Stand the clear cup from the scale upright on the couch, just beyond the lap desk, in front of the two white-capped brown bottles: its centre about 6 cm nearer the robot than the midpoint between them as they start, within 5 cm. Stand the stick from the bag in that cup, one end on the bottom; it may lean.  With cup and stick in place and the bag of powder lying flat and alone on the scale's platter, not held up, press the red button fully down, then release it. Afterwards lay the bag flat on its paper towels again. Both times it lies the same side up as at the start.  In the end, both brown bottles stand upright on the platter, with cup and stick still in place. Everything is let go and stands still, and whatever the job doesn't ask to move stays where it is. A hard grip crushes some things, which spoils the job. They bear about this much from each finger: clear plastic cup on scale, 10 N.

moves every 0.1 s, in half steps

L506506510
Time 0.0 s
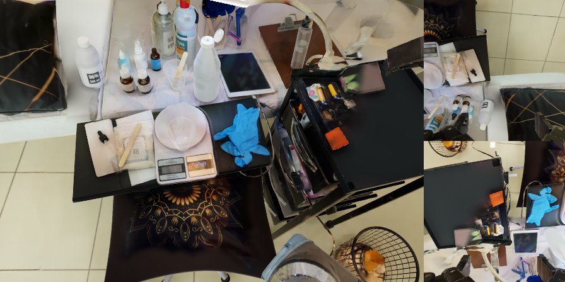C561 R582587333497587550400502491087 L402589314497588547400501492088

L523526536499498502500
L553554571501498504500
L594592611502496507500
L640626639506496510500
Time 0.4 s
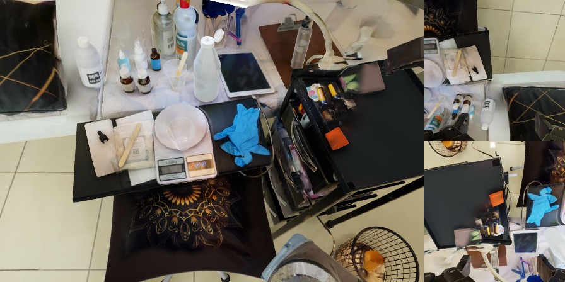C561 R582587333497587550400502491087 L407594321495588548400500491088

L686658652509494511500
L658632619507496510500
L690648607514496510500
L718662588518496509500
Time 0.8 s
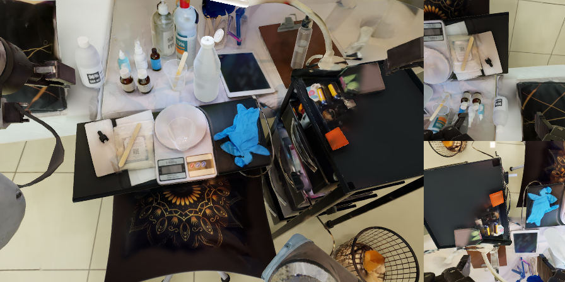C561 R582587333497587550400502491087 L427611338491586551401496489088

L680630563517498507500
L706644543521498506500
L719650520528500504500
L676620508522502502500
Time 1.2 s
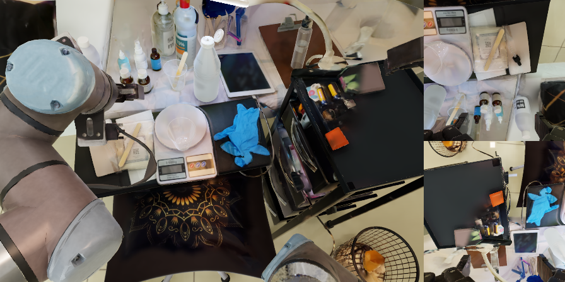C561 R582587333497587550400502491087 L452629344488581558401494487088

L686624488527502499500
L679618469528504495500
L674612457531506494500
L653598451529506494500
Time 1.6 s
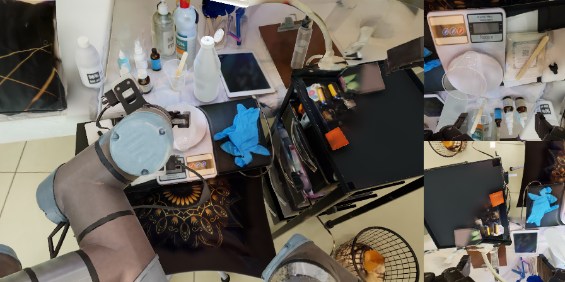C561 R582587333497587550400502491087 L474643342490574567401496488088

L616574456522506494500
L576548467516504494500
L543526479509502496500
L522514489
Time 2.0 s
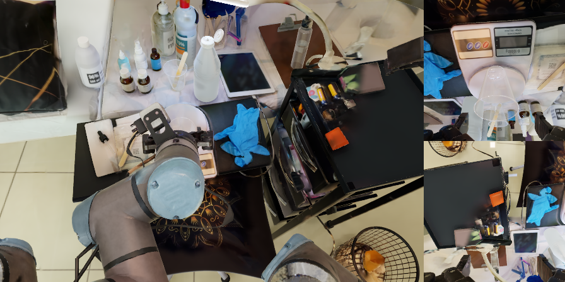C561 R582587333497587550400502491087 L485650338493569572400500490088

L510506494
L505504497
hold
hold
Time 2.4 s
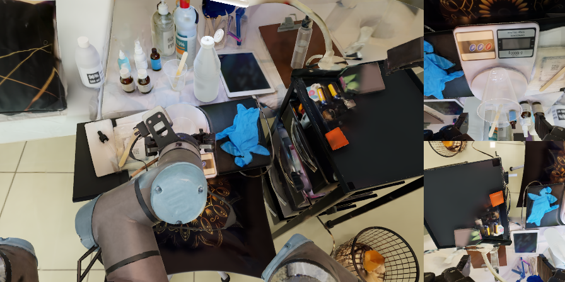C561 R582587333497587550400502491087 L486651337493568573400500490088

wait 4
L498510506
L499520510
L498532514
L499538518
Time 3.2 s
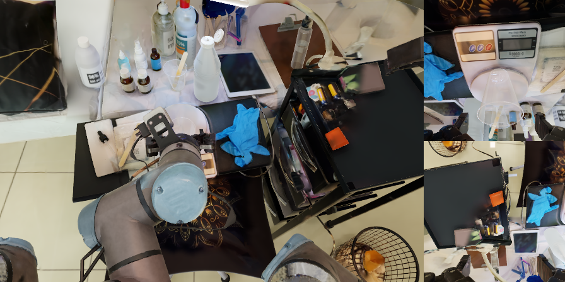C561 R582587333497587550400502491087 L486653338493568573400500490088

L499542518
L499544518
L497546518
L498546516
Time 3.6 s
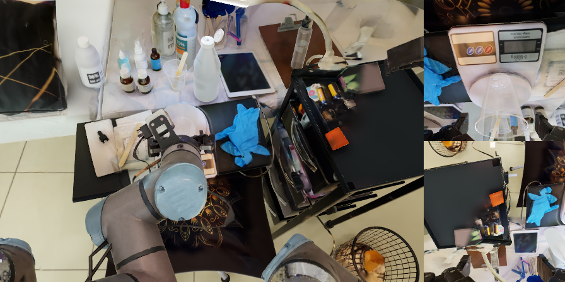C561 R582587333497587550400502491087 L486658340493568573400500490088

L498548516
L498548516
L498548516
L498546516
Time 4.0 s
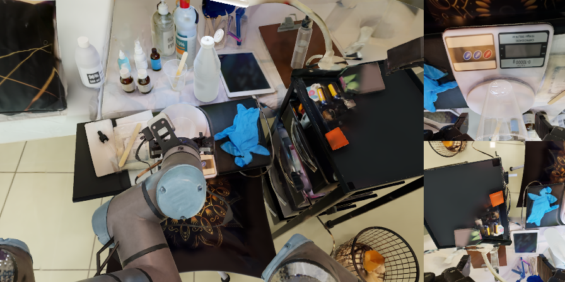C561 R582587333497587550400502491087 L486664342493568573400500490088

L499536512
L498524508
L498514506500500500477
L499508502500500500477
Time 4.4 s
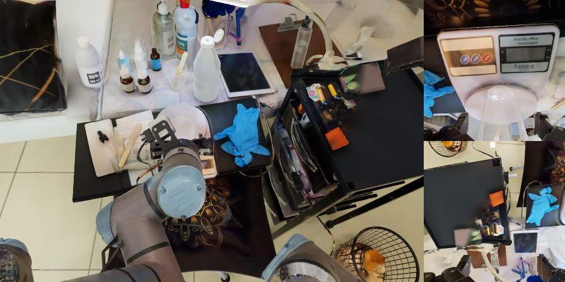C561 R582587333497587550400502491087 L486667343493568573400500490088

L499504502500500500477
hold
L496480505500500500492
L493458510
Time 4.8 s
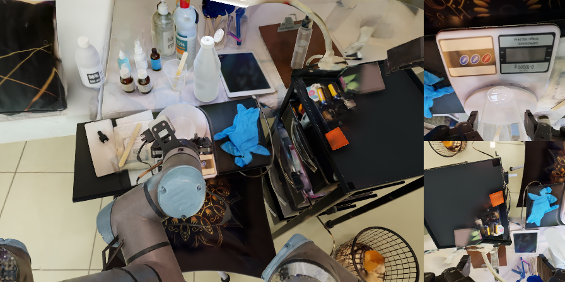C561 R582587333497587550400502491087 L485667344493568573400500490065

L491422518
L489390524
L489388526
L487394523
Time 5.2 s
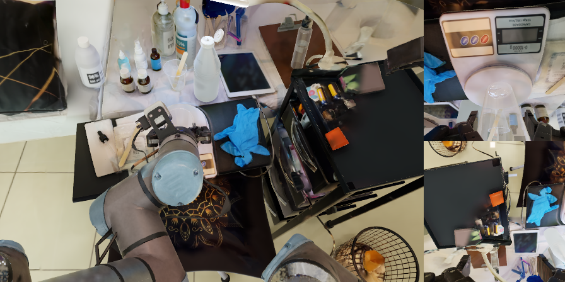C561 R582587333497587550400502491087 L484657346492568573400500490065

L491422516
L495448511
L498470506
L499482502
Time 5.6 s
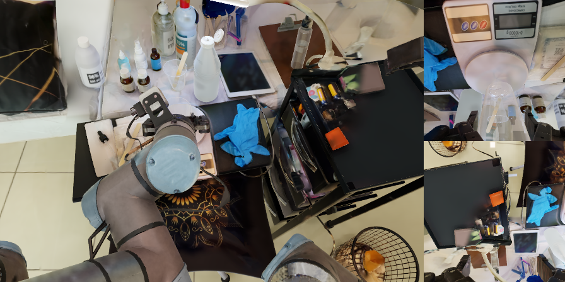C561 R582587333497587550400502491087 L483650348492568573400500490065

L499490502
L500492500
L502494501
hold
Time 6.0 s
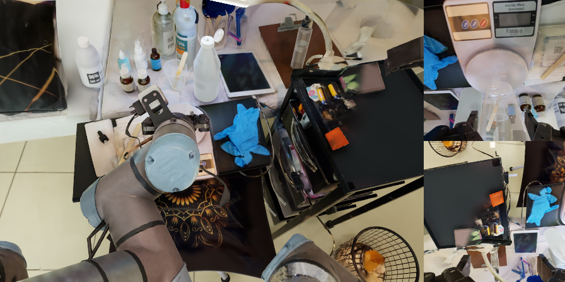C561 R582587333497587550400502491087 L483649348493568573400500490065

hold
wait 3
L493508510
L474522541496500499500
L444544582494498500500
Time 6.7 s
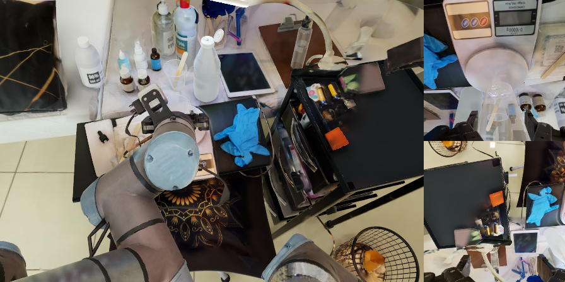C561 R582587333497587550400502491087 L482649349493568573401500490065

L404566627492498500500
L363584663494498498500
L324596683
L351576645
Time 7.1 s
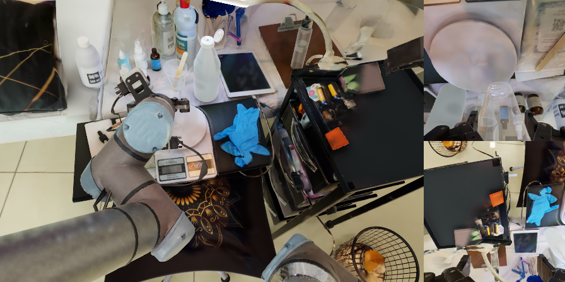C561 R582587333497587550400502491087 L469658367493570571401500489065

L335576637504502501500
L339568615506502502500
L360558592508502502500
L395542564506502502500
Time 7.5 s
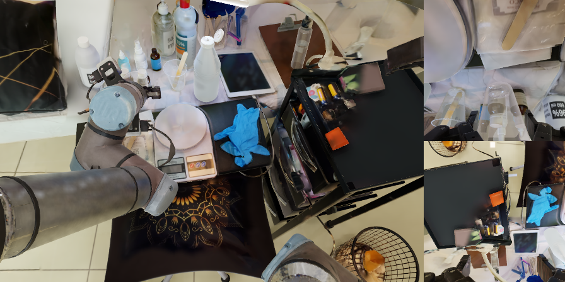C561 R582587333497587550400502491087 L450666381493569572401501490065

L433526537
L464516519
L481508509
L491504504
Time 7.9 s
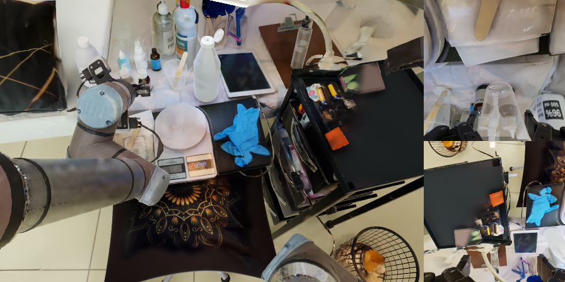C561 R582587333497587550400502491087 L444668385493568573400500490065

L495504503
hold
hold
hold
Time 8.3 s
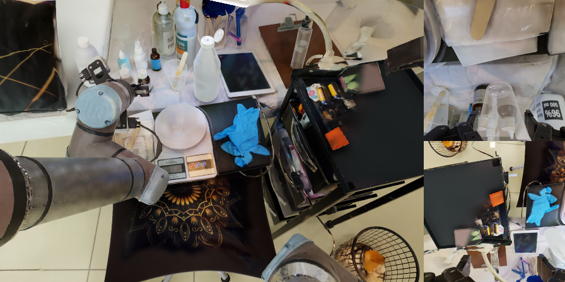C561 R582587333497587550400502491087 L444669385493568573400500490065

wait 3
L500510500
L499522502
L499532502
L499540504
L499542502
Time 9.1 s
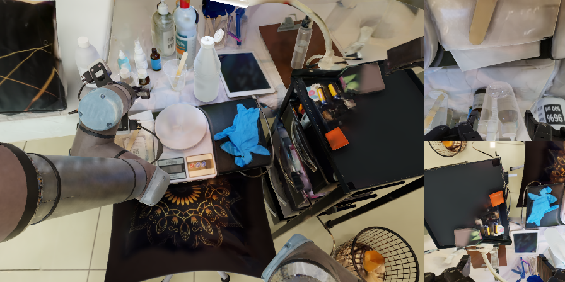C561 R582587333497587550400502491087 L444672385493568573400500490065

L499544502
L499540502
L499538502
L498536499
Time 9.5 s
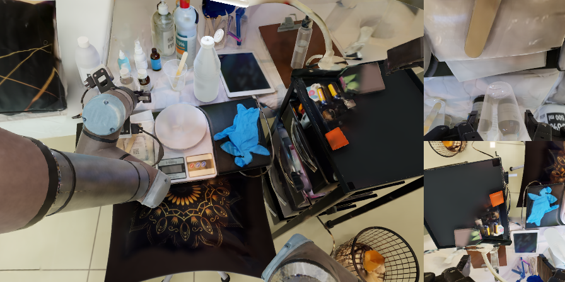C561 R582587333497587550400502491087 L444677386493568573400500490065

L498534499
L498526499
L498518499
L498512499500500500523
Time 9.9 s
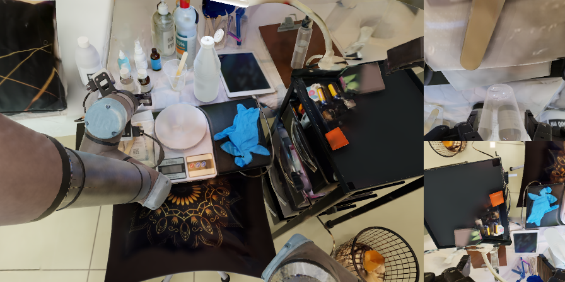C561 R582587333497587550400502491087 L444680386493568573400500490065

L498506499500500500523
L498504499500500500523
L500502500500500500522
L500486484500500500509
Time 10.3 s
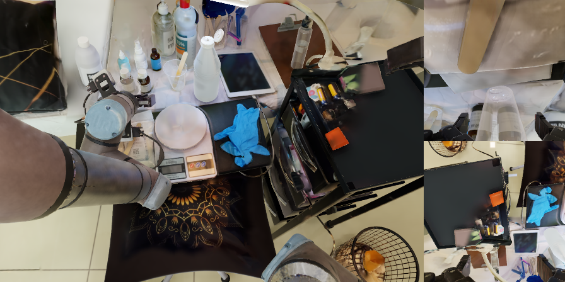C561 R582587333497587550400502491087 L444681386493568573400500490088

L502472469
L507446446
L510422428
L511406418
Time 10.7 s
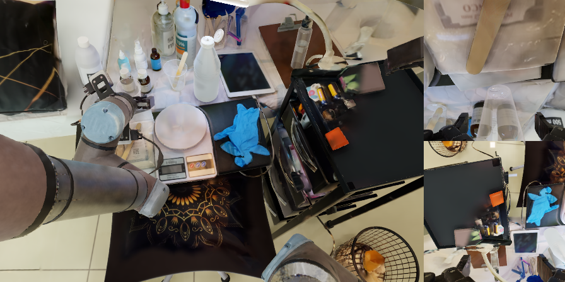C561 R582587333497587550400502491087 L444676380493568573400500490088

L510394413
L507402423
L506414433
L505440454
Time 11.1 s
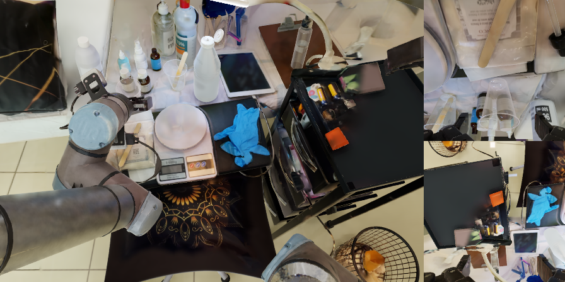C561 R582587333497587550400502491087 L445665371493568573400500490088

L502460471
L502478484
L500488492
L501492496
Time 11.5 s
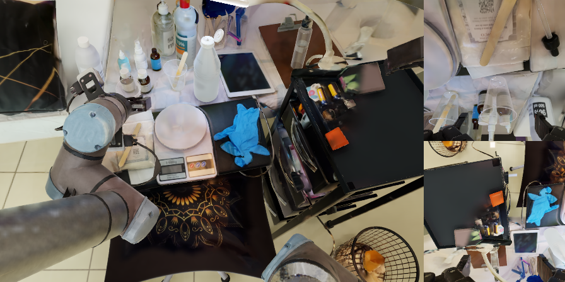C561 R582587333497587550400502491087 L446661368493568573400500490088

L501494498
L500496500
hold
hold
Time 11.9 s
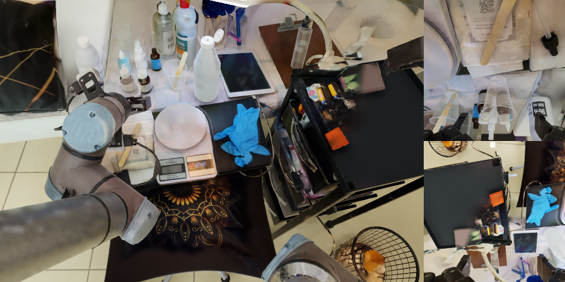C561 R582587333497587550400502491087 L446661368493568573400500490088

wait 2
L502504478498506501500
L507518423491522502500
L509534349485542502500
L506552284479558502500
L500562253477566502500
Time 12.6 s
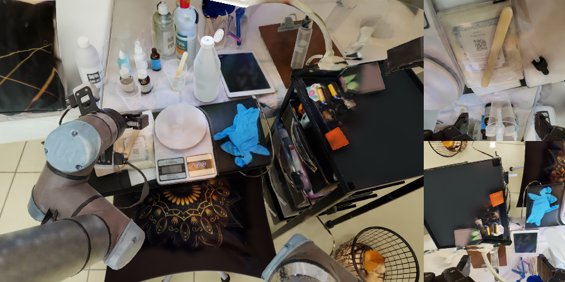C561 R582587333497587550400502491087 L446664354502572569400499504088

L498550300483552501500
L495544339487544501500
L496528397492528500500
L496518439496518501500
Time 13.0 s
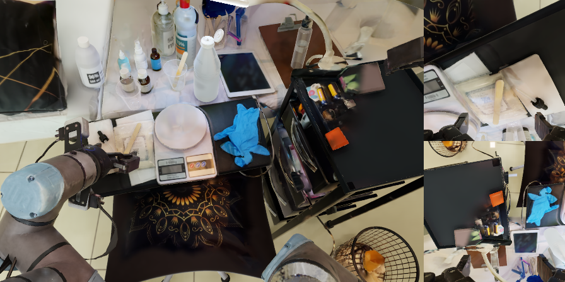C561 R582587333497587550400502491087 L446669333515576563403500523088

L499510466498510499500
L500504484
L500502492
L501502496
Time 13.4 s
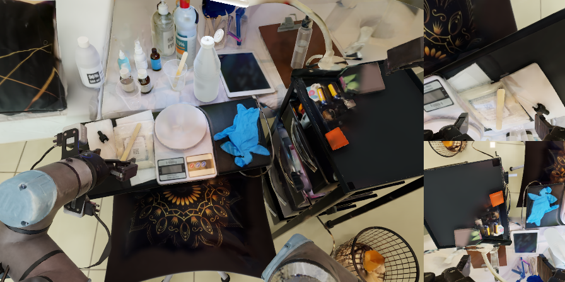C561 R582587333497587550400502491087 L446670330517576562403500526088

hold
hold
hold
hold
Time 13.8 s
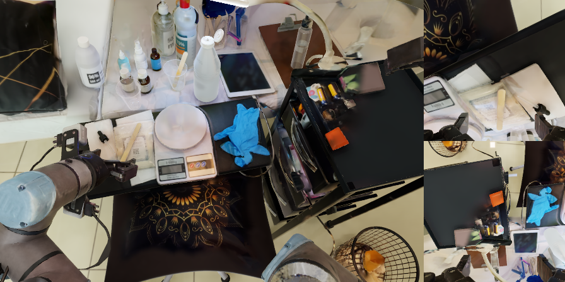C561 R582587333497587550400502491087 L446670329517576562404500527088

L499508502500498500460
L499516504500498500460
L498524506500498500460
L498530506
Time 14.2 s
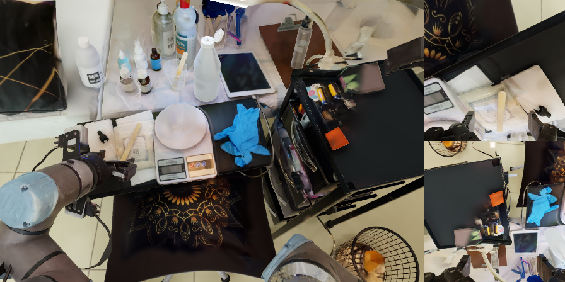C561 R582587333497587550400502491087 L446672330517576562404500526066

L496534505500500500460
L496534505500500500465
L496534505500500500477
L497532503500500500477
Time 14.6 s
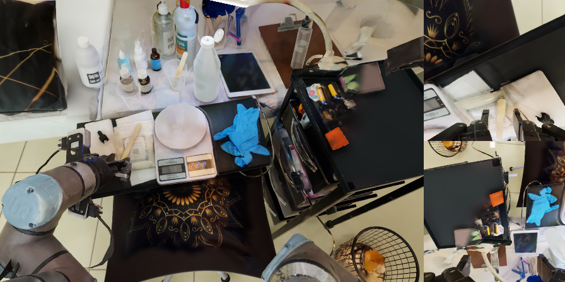C561 R582587333497587550400502491087 L446676330517576562404500526030

L497532503500500500489
L498530501
L498522501
L499514502
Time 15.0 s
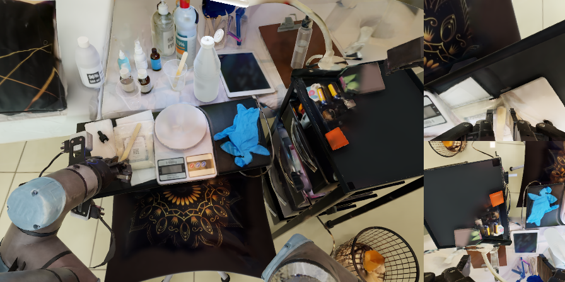C561 R582587333497587550400502491087 L446679331517576562404500527024

L500508500500500500482
L500504500500500500482
L498502499500500500482
hold
